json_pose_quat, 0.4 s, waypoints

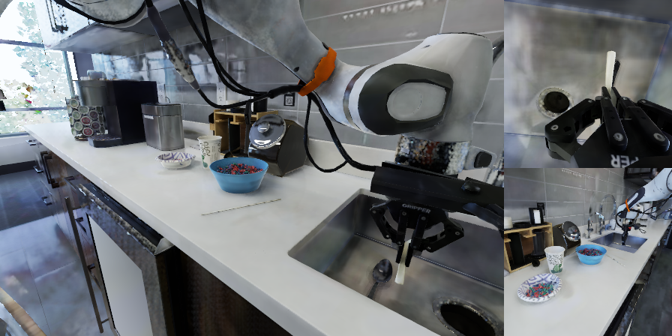R 464 -552 158, 1 -1 -100, 7 100 -1, 9. Camera 28 -503 437, 81 49 -31, 52 -85 0
{"arm": {"position": [0.464, -0.552, 0.158], "rotation": [0.008, 0.036, 0.999, -0.003], "gripper": 0.009}}

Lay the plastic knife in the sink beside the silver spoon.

{"arm": {"position": [0.472, -0.564, 0.066], "rotation": [0.002, 0.082, 0.997, 0.002], "gripper": 0.000}}
